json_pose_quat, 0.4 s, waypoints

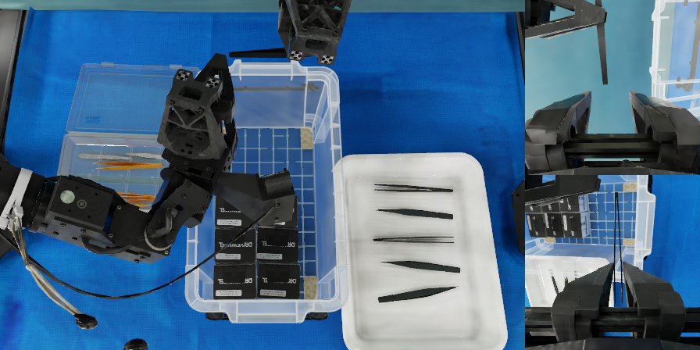R 149 -29 257, -19 18 -96, 98 0 -20, 8. L 113 52 246, 93 -28 -23, -24 2 -97, 40. Camera -163 -2 766, 30 2 -95, 2 -100 -1
{"right": {"position": [0.149, -0.029, 0.257], "rotation": [0.133, -0.708, -0.694, 0.006], "gripper": 0.008}, "left": {"position": [0.113, 0.052, 0.246], "rotation": [0.357, -0.483, 0.620, -0.505], "gripper": 0.040}}

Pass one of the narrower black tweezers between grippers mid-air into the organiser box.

{"right": {"position": [0.151, -0.017, 0.267], "rotation": [0.140, -0.706, -0.694, -0.001], "gripper": 0.000}, "left": {"position": [0.119, 0.038, 0.256], "rotation": [0.356, -0.483, 0.611, -0.516], "gripper": 0.042}}
